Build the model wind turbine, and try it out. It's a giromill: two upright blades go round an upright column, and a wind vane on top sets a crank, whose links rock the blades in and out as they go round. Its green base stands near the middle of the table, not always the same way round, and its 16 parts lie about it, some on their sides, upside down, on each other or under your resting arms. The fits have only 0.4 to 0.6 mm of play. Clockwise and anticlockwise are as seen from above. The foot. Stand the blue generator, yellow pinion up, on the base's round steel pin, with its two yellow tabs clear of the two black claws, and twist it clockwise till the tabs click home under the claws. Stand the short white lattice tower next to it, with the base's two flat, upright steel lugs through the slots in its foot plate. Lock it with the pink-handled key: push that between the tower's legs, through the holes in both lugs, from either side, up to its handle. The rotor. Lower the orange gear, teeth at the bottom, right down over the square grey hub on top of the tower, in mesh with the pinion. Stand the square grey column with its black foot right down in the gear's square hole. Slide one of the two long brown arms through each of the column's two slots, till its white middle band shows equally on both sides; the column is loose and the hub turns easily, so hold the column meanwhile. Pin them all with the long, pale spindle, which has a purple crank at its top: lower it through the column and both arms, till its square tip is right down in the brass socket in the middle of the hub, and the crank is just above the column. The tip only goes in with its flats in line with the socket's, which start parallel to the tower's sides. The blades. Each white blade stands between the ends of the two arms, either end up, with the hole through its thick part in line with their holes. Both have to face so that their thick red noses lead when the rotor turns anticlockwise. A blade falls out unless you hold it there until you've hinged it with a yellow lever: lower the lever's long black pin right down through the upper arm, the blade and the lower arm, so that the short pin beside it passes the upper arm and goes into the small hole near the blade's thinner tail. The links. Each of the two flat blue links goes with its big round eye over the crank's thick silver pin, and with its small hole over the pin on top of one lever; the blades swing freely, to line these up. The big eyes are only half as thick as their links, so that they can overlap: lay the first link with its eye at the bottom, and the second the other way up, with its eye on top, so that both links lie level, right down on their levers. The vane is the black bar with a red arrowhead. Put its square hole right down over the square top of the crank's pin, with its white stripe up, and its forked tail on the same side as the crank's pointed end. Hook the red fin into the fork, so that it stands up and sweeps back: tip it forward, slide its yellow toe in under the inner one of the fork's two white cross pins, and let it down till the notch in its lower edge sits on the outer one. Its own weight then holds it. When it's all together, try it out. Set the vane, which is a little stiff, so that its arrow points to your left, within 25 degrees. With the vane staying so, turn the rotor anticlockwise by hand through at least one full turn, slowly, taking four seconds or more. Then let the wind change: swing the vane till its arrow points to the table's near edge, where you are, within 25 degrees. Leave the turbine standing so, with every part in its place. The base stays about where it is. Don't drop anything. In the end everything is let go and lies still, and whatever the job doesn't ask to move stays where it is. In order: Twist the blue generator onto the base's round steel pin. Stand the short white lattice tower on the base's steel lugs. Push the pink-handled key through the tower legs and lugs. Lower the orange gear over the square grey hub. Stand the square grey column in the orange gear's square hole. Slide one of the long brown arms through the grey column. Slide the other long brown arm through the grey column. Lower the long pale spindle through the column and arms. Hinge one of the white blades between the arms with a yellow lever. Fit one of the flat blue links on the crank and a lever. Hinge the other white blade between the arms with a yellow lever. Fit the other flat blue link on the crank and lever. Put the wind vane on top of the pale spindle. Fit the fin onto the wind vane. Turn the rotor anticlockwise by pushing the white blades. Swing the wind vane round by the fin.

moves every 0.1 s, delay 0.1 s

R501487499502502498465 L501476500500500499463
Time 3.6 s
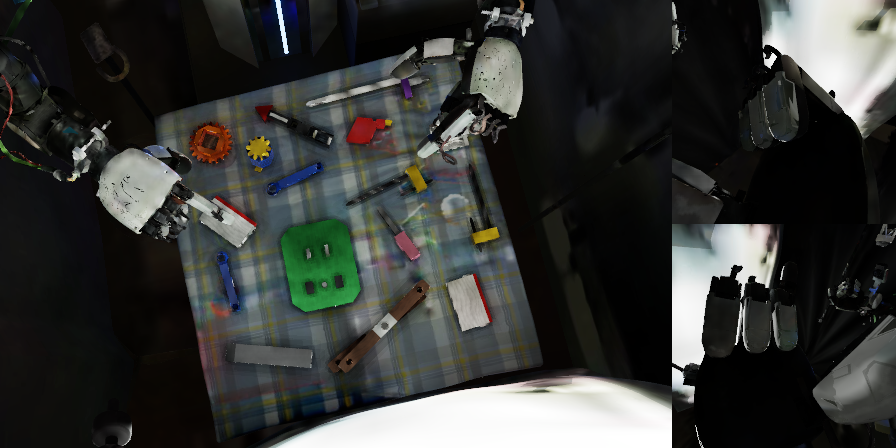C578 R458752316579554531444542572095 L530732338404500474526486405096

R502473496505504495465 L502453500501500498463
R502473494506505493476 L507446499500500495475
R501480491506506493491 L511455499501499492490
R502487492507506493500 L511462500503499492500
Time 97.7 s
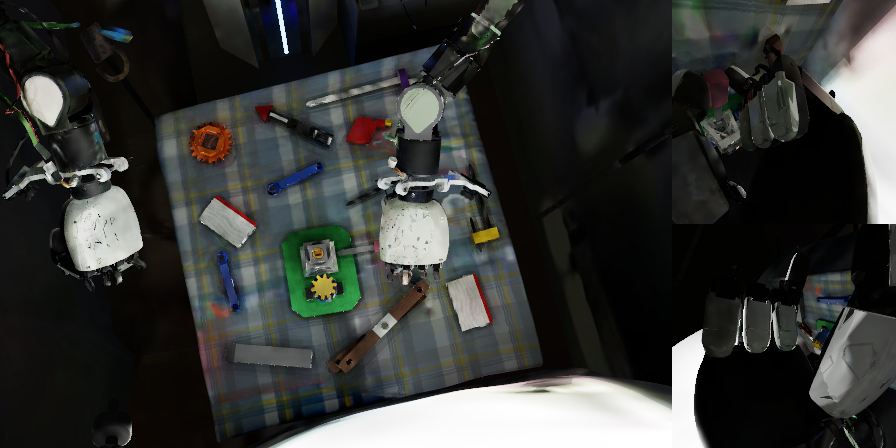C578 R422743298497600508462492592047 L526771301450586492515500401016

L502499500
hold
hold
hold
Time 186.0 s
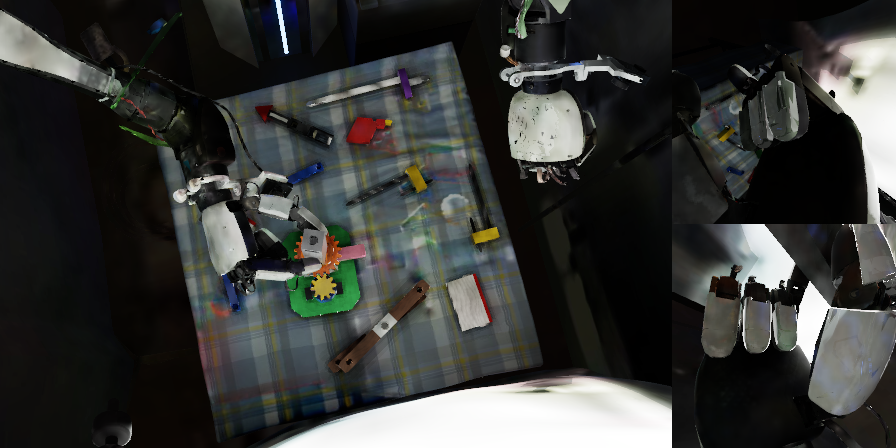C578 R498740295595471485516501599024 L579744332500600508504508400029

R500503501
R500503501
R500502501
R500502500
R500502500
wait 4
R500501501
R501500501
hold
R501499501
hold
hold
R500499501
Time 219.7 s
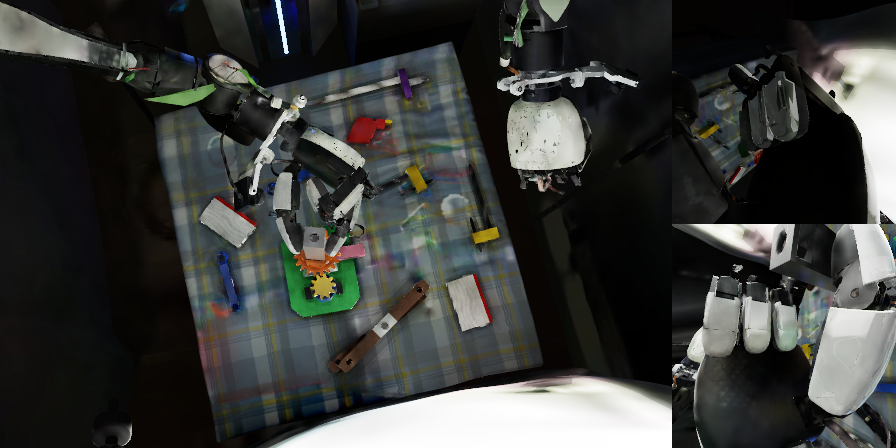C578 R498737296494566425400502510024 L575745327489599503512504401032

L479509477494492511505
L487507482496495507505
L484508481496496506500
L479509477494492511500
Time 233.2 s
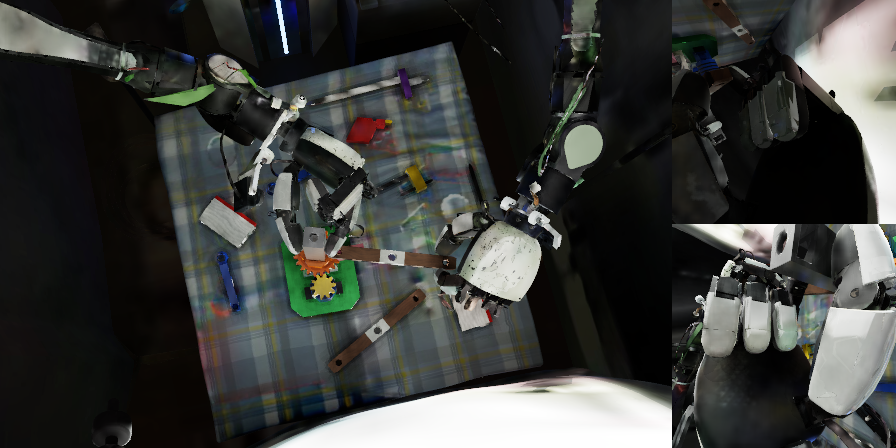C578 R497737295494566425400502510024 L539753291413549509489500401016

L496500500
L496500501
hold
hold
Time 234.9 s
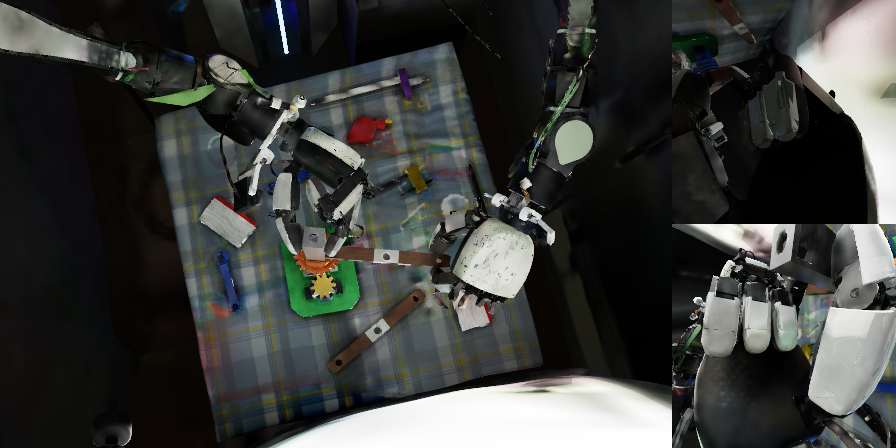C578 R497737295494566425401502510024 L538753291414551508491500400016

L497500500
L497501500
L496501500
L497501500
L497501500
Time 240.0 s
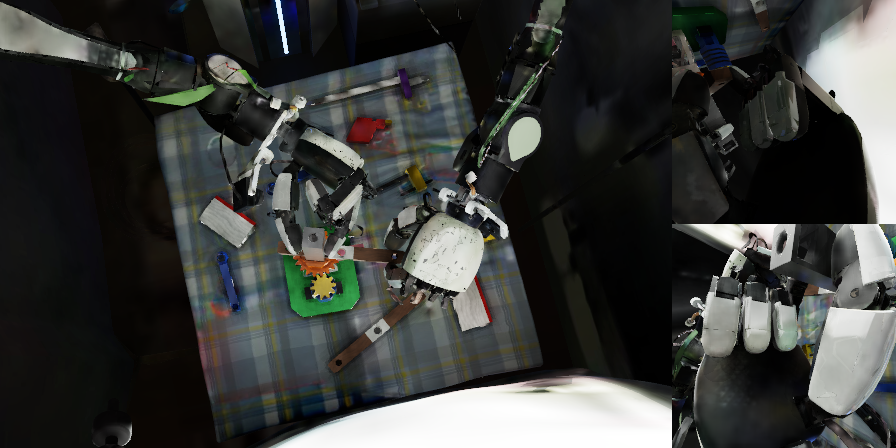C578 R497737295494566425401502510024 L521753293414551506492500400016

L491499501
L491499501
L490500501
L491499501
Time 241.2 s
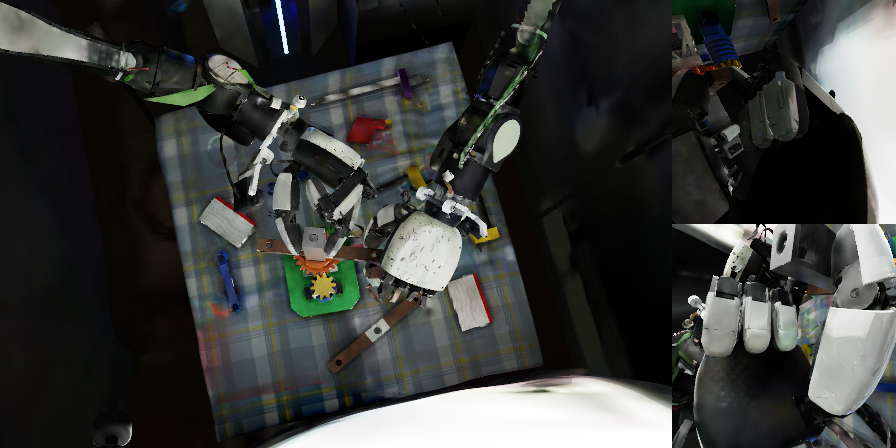C578 R497737295494566425401501510024 L515753294414551507492500400016

L496500501
L496500501
L497500501
L497500501
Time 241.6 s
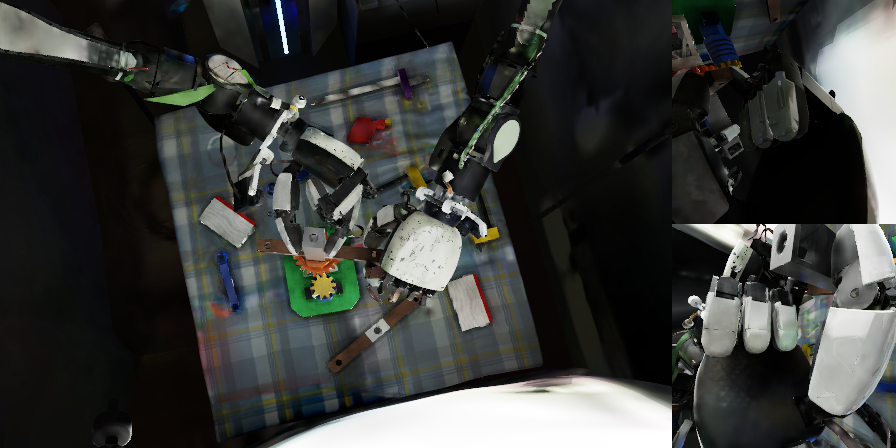C578 R497737295493566425401501510024 L515753294414551506493500400016

L497500501
L497500501
L498500501
L498500501
L498500500
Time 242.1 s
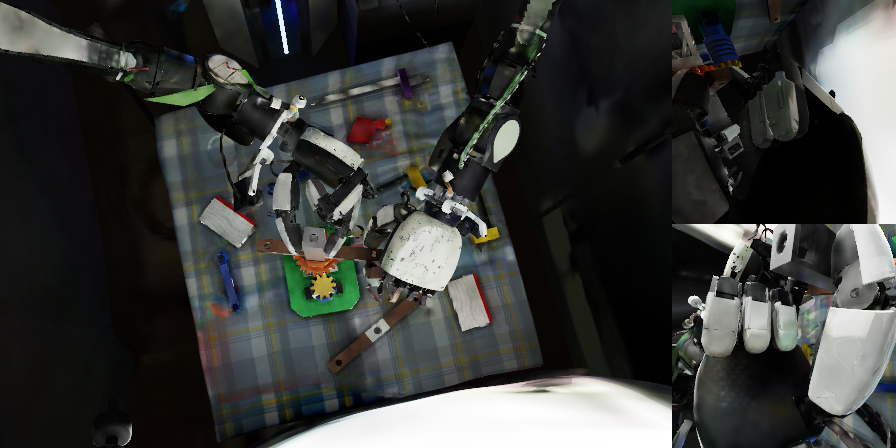C578 R497737295493566425401501510024 L515753294414551506493500400016

L498500500
hold
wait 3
L500499499
L501498499499500499490
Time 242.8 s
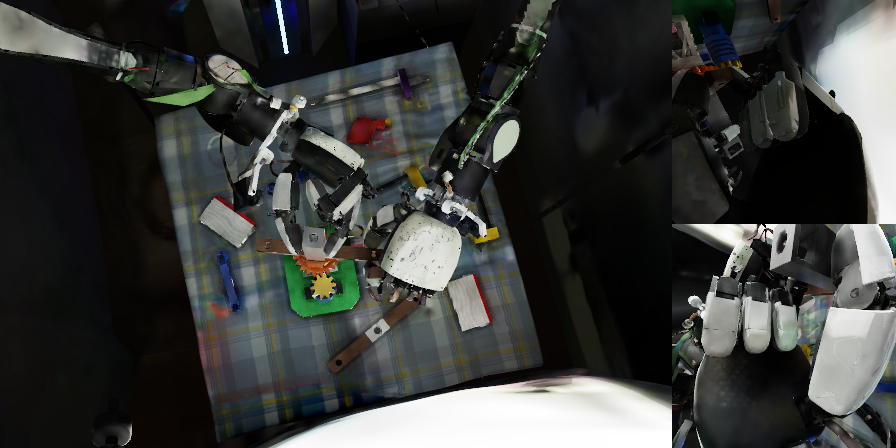C578 R497737295493566425401501510024 L515753294414550507493501400016

L500499499
L499499499
L502499499
L504499499
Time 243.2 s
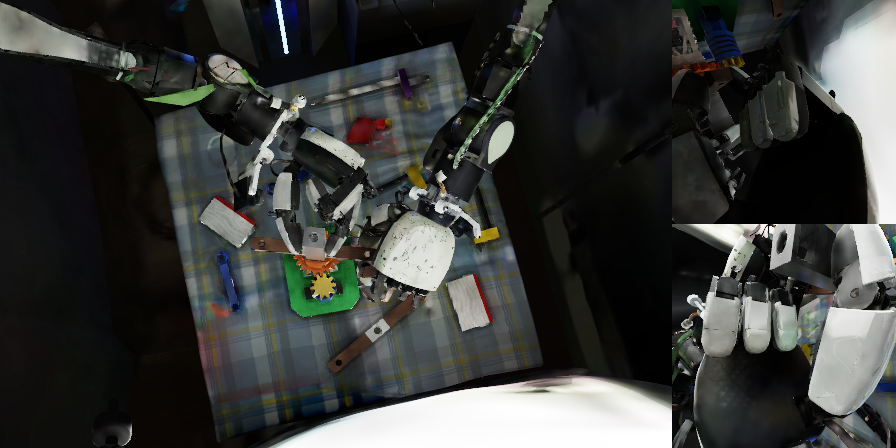C578 R497737296494566425400501510024 L513753294414551508491500400016

L505499499
L505499498
L506499498
L506499498
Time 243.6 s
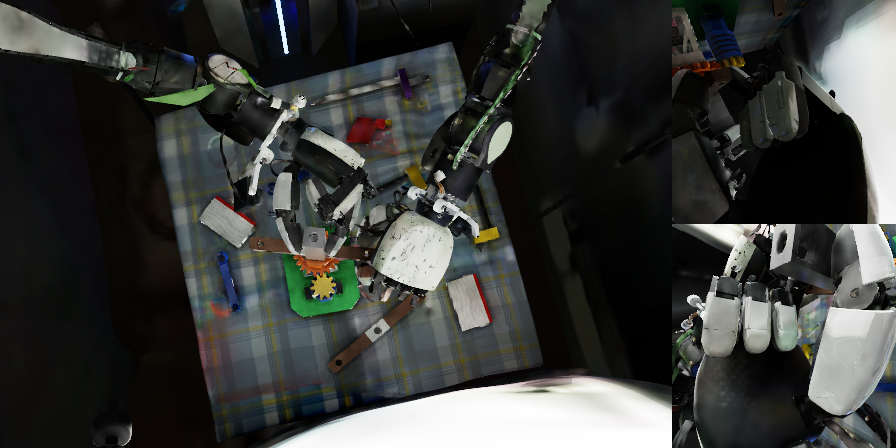C578 R497737296494566425400501510024 L512753294414551507491500400016

L506499498
L506499498
L505499498
L504499499
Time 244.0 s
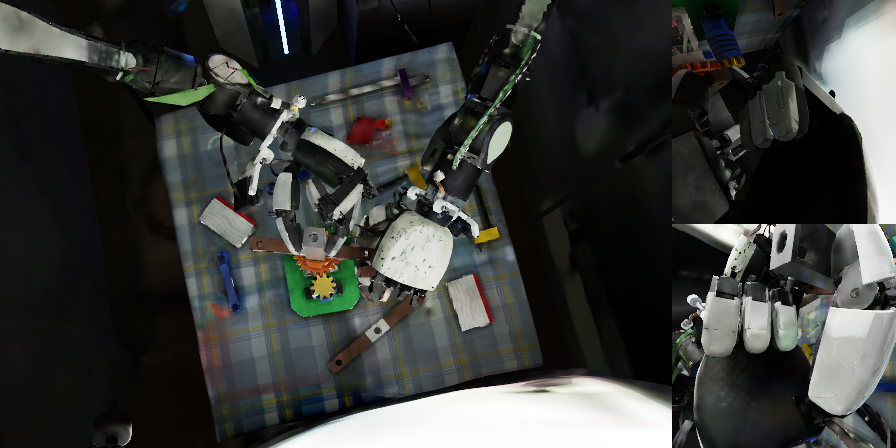C578 R497737296494566425400501510024 L512753294414551507491500400016

L503500499
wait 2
L501500500
L502500500
L503500500
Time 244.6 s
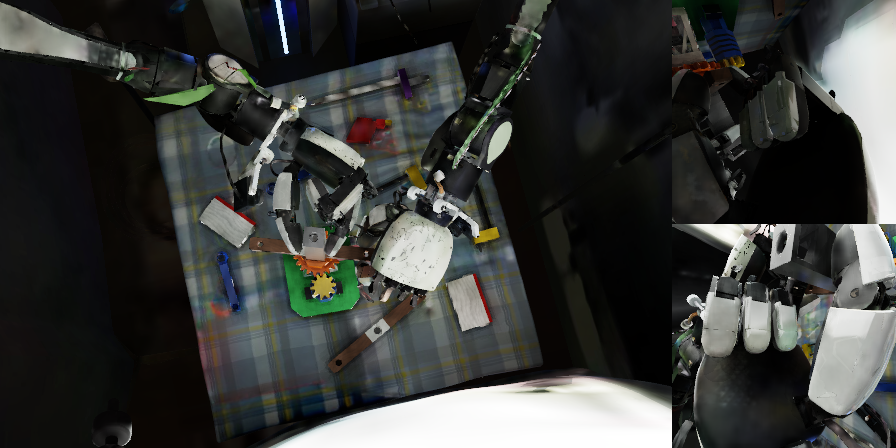C578 R497737296494566425400501510024 L512753294414551507491500400016

L504500499
L504500499
L504500500
L503500500
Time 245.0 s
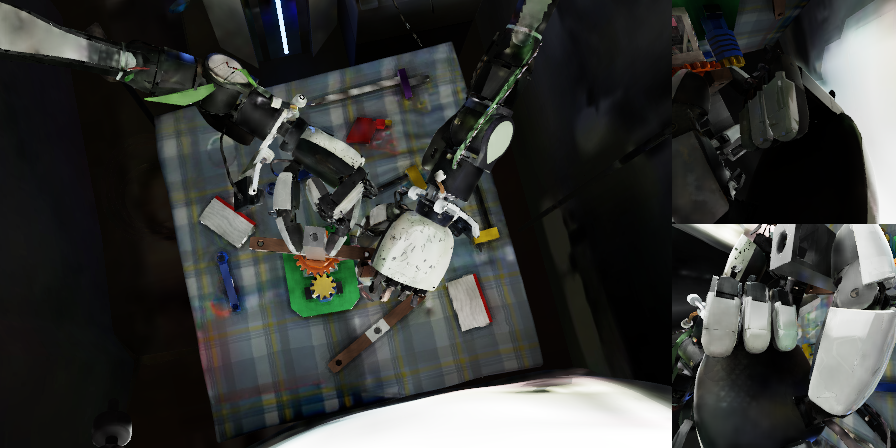C578 R498737296494566425400502510024 L513753294414551508491500400016

L503500500
L503500500
L503500500
L503500500
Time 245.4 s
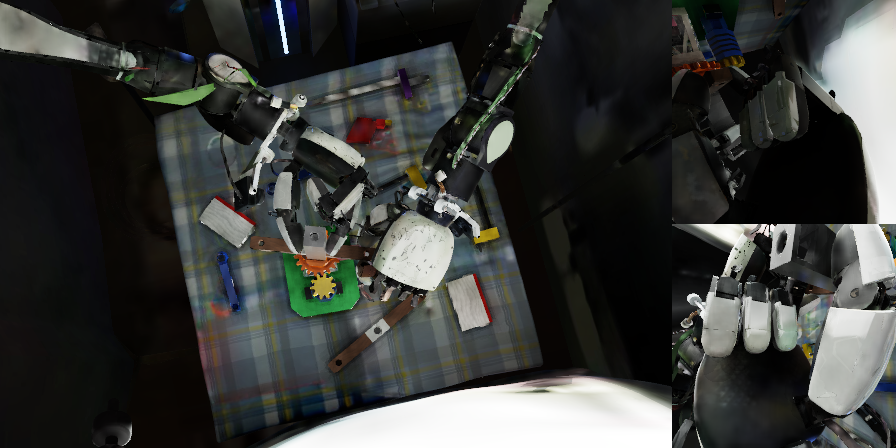C578 R498737296494566425400502510024 L513753294414551508491500400016

L502500500
hold
hold
hold
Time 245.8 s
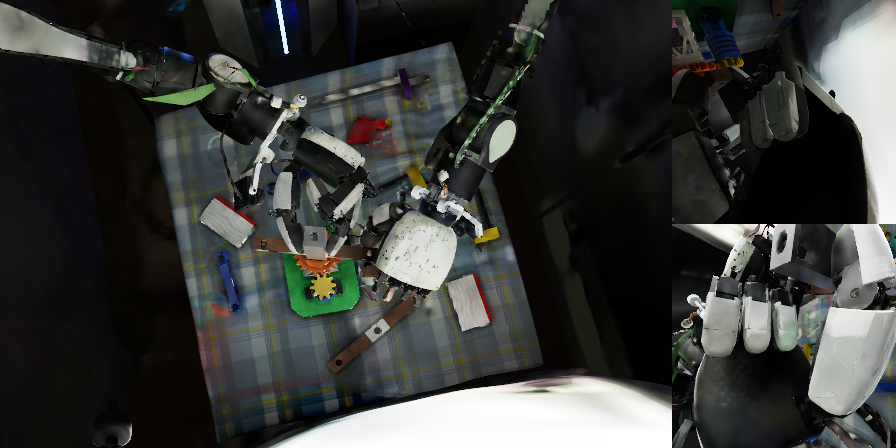C578 R498737296494566425400502510024 L514753294414551507491500400016

L499501500500500500514
hold
hold
L500501500500500500496
L500501500500500499495
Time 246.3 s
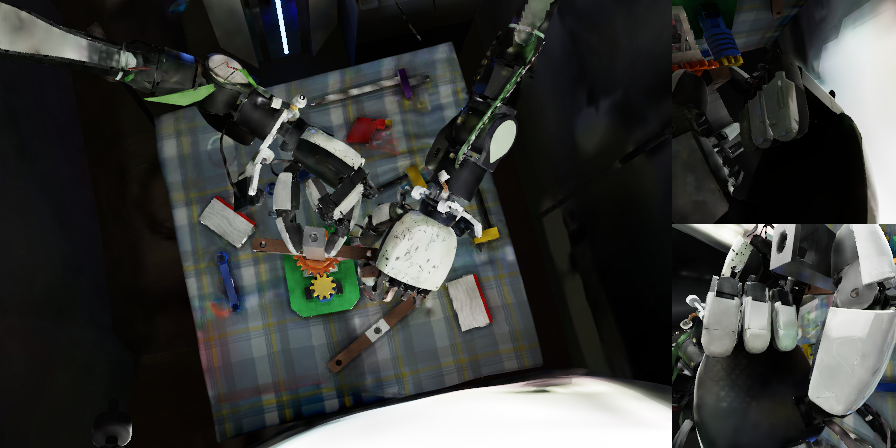C578 R497737296494566425401502510024 L513753294414550507492500400018

hold
hold
hold
hold
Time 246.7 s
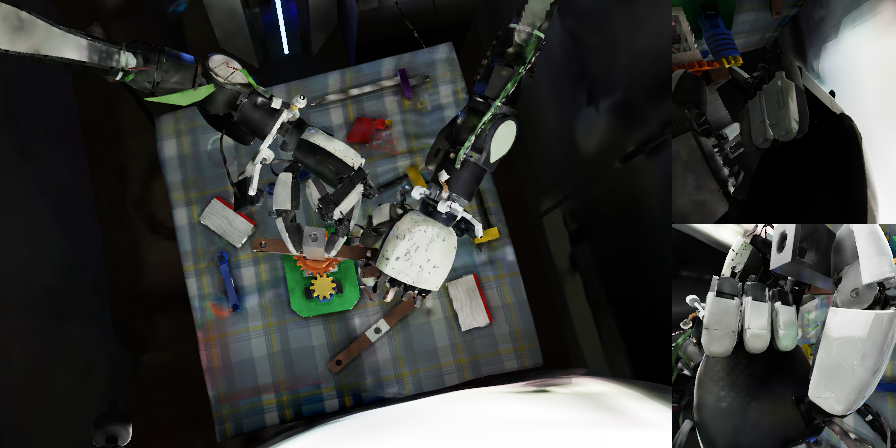C578 R497737296494566425401502510024 L514753294414550507492499400018

L500500500500500500505
L500500500500500500505
hold
hold
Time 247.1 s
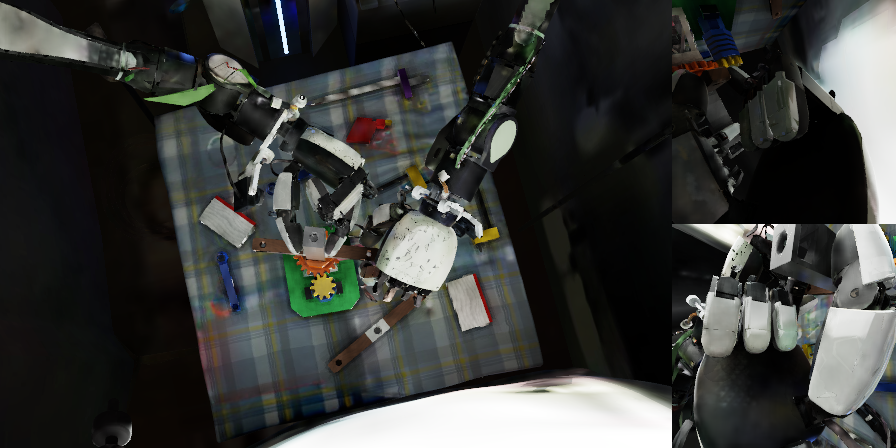C578 R497737296494566425401502510024 L514753294414550507492499400018

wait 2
L500500500500500500514
L500500500500500500514
L500500500500500500511
L500500500500500500508
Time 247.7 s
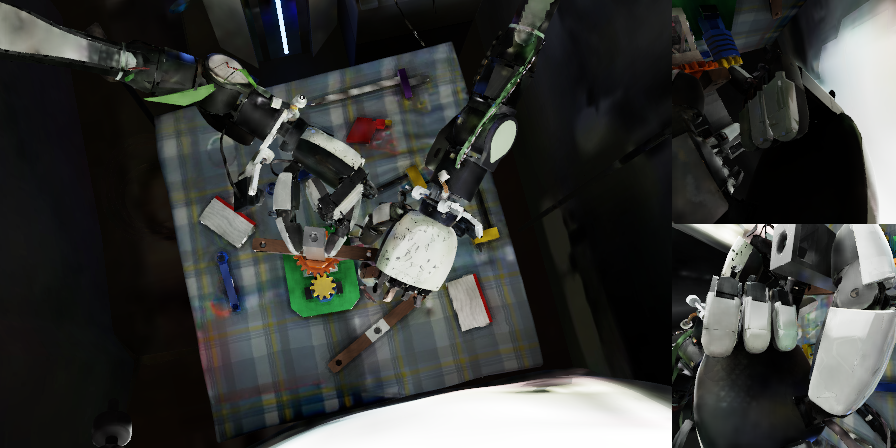C578 R497737296494566425401502510024 L514753294414550507492499400025

L500500500500500500506
L500500500500500500505
L500500500500500500505
L500500500500500500505
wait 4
L510494499
L520489499
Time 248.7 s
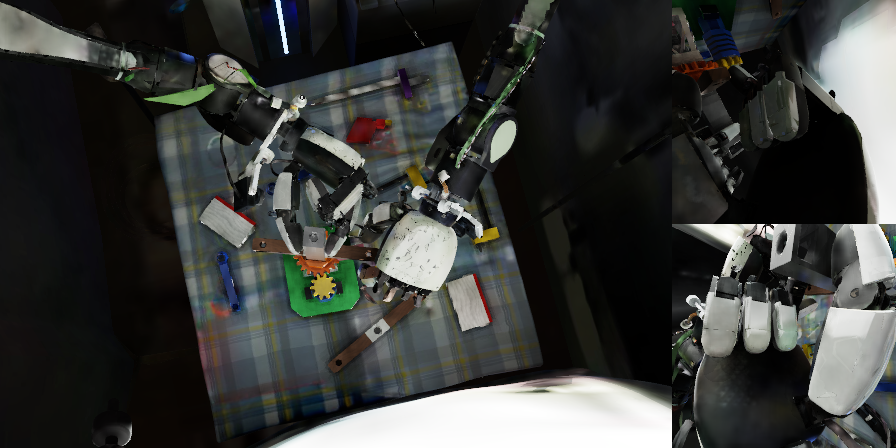C578 R497737296494566425401502510024 L513752294412548507492501400027

L528489494499500496510
L532492490498498494510
L524503483499492492508
L515512479500487491506
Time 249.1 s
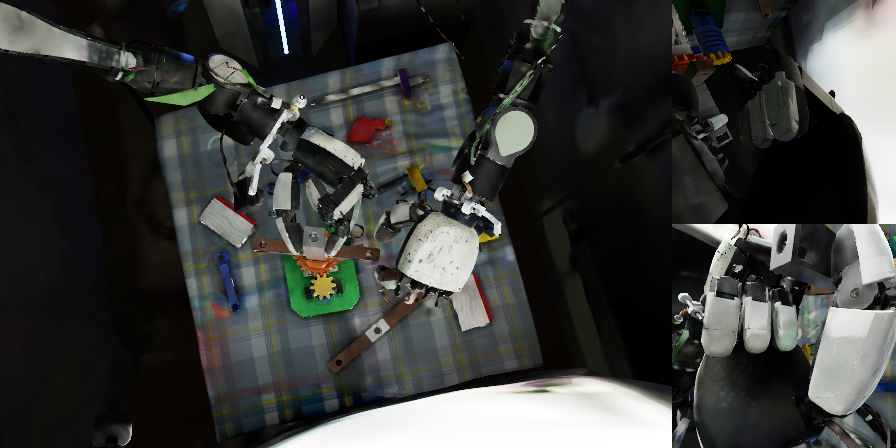C578 R497737296494566425401502510024 L523749291414550503498501400032

L509516479502483493505
L501515481502483495505
L501516484501485493505
L503515487502484494500
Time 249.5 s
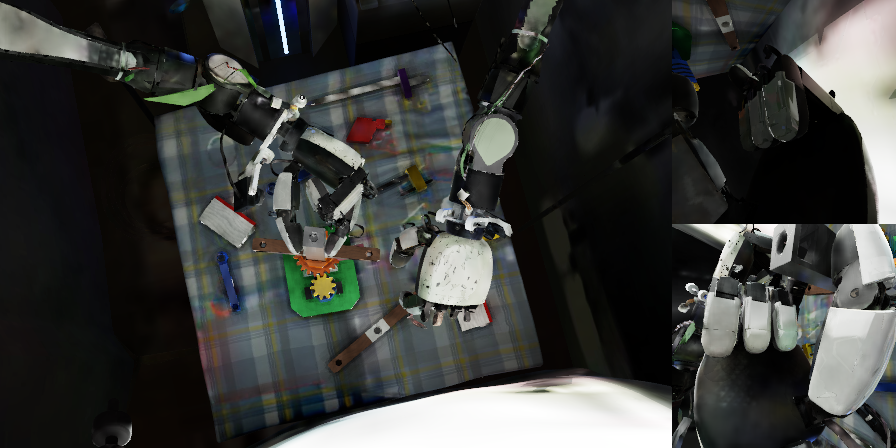C578 R497737296494566425401502510024 L526754284419557486519503402033

L505514489502483494500
L506513492502484494500
L503509496501490496500
L502508498501491497500
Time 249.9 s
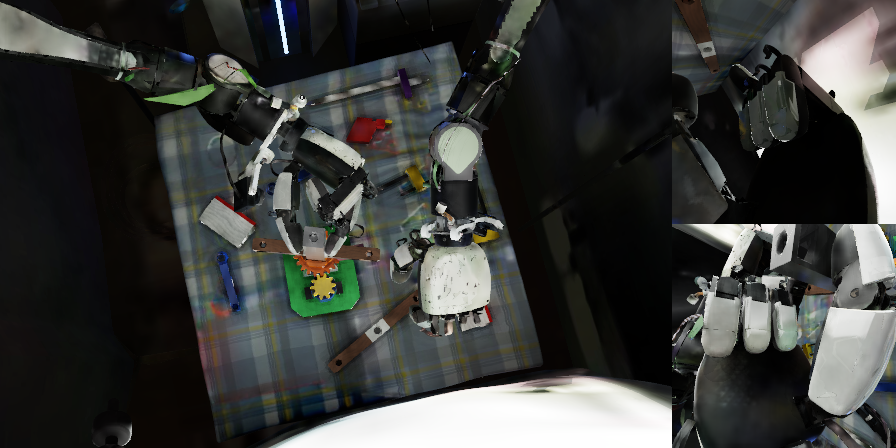C578 R497737296494566425401502510024 L529759280428563471539502408033

L504508498501490496500
L504508498501490496500
L501505499501494498500
L501505500501494498500
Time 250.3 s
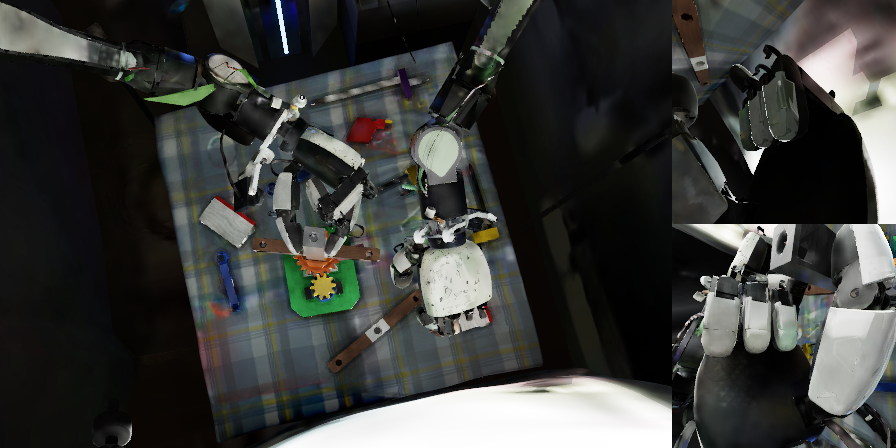C578 R497737296494566425401502510024 L530761279435567463550501414033

L503505501501491497500
L505506501501490496500
L502505501501493497500
L499503501501497499500
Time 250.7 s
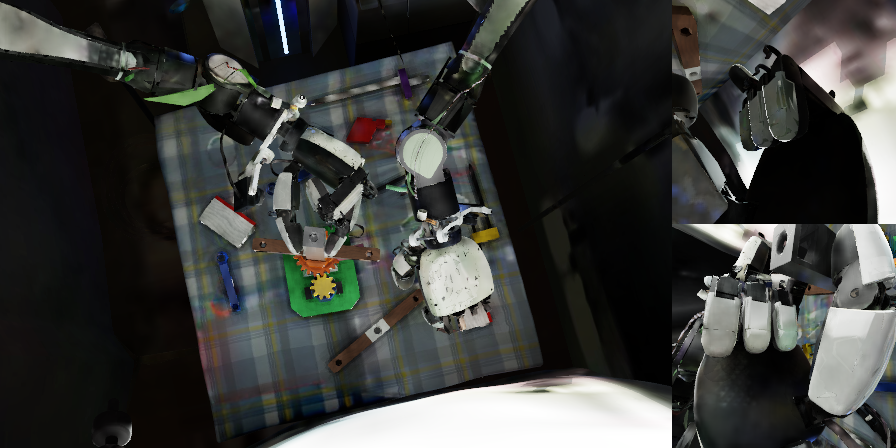C578 R497737296494566425401502510024 L532763279444570457561500420033

L499502501
hold
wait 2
L500508500
L500513500
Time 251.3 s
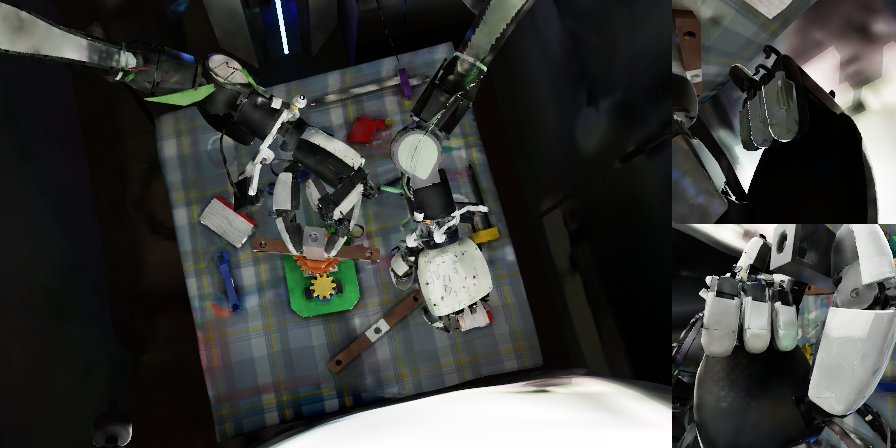C578 R497737296494566425401502510024 L532764279444570456562500421033

L499515500500500499500
L498509500
L497507499
L498507499
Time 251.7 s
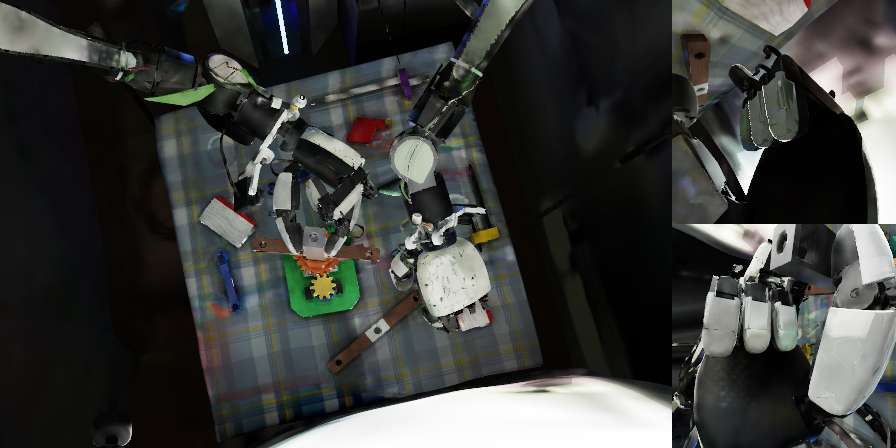C578 R497737296494566425401502510024 L532768279445571456562500422033

L499508500
L498508500
L498508500
L498507500
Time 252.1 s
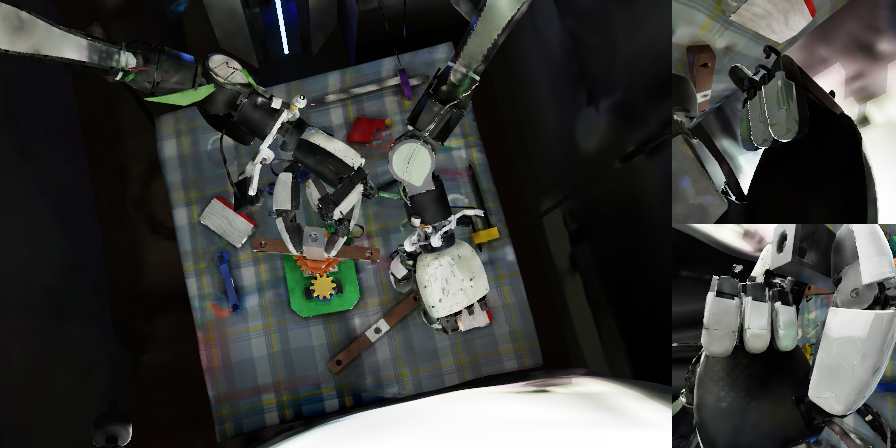C578 R497737296494566425401502510024 L532771279445571456562500422033

L498505500
L499502500
hold
hold
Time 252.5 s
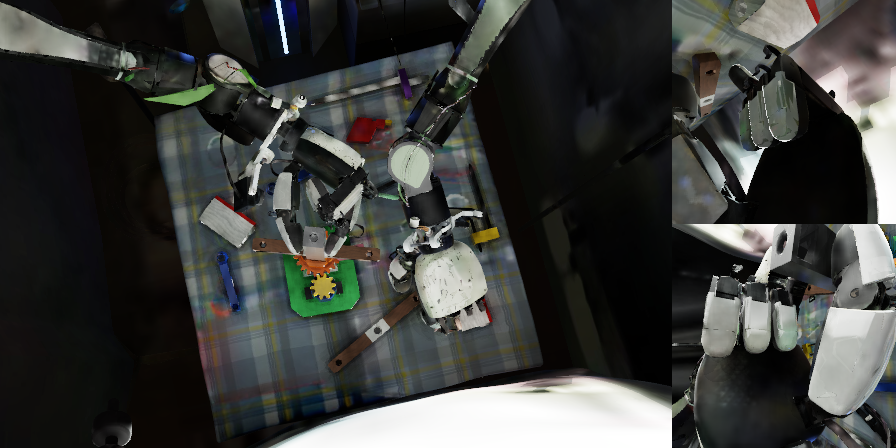C578 R497737296494566425401502510024 L532772279445571456562500422033

L499501500
L499502500
L499504500
L499504500
L499504500
L499503500
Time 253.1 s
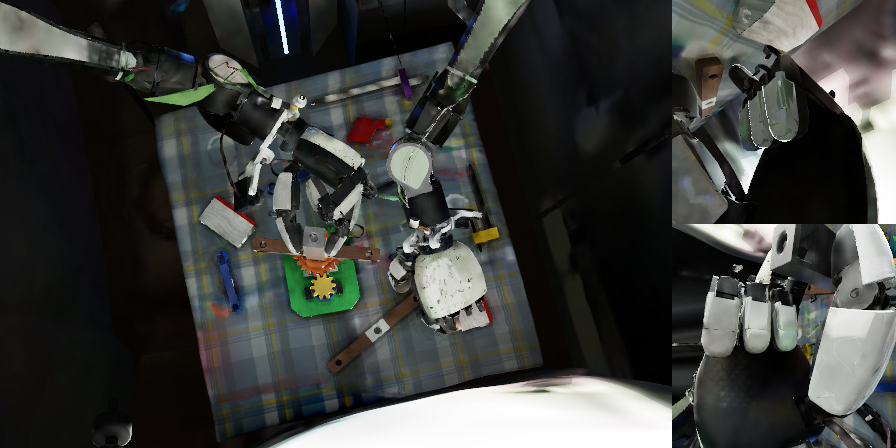C578 R497737296494566425401502510024 L532773279445571456562500422033

L499503500
L500500500
hold
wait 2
L500500500500500500493
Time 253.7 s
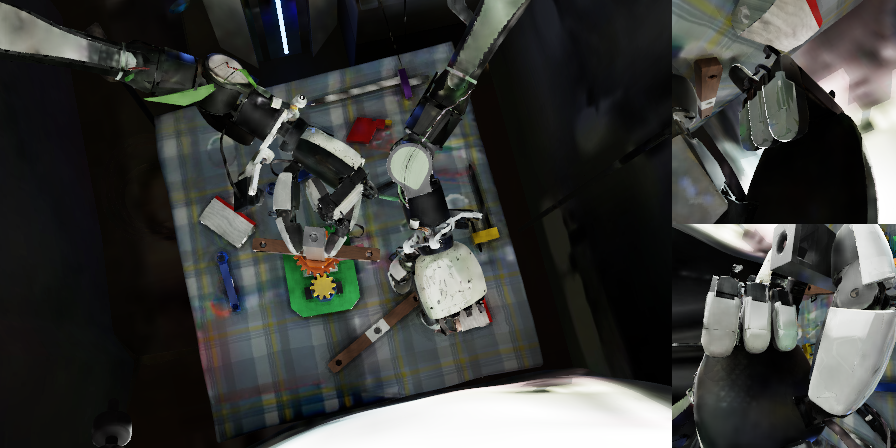C578 R497737296494566425401502510024 L532773279445571456562499422034

L500500499500500500493
L500500499500500500495
hold
hold
